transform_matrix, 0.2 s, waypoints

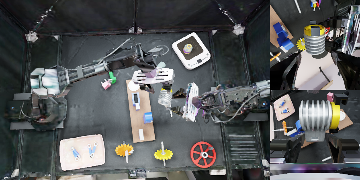R -21 -126 229, 5 72 -69, 92 -29 -24, 42. L 15 -80 311, -35 -42 -84, -14 -86 49, 55. Camera -158 24 1053, 23 -1 -97, -4 -100 0
right matrix: 0.377 0.925 0.046 -0.021 0.625 -0.291 0.725 -0.126 0.683 -0.245 -0.688 0.229; gripper: 0.042
left matrix: 0.927 -0.145 -0.346 0.015 -0.292 -0.858 -0.423 -0.080 -0.235 0.493 -0.838 0.311; gripper: 0.055

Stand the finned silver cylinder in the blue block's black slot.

right matrix: 0.371 0.927 0.044 -0.022 0.626 -0.285 0.726 -0.124 0.686 -0.242 -0.686 0.230; gripper: 0.000
left matrix: 0.927 -0.145 -0.345 0.015 -0.292 -0.858 -0.424 -0.080 -0.235 0.494 -0.837 0.311
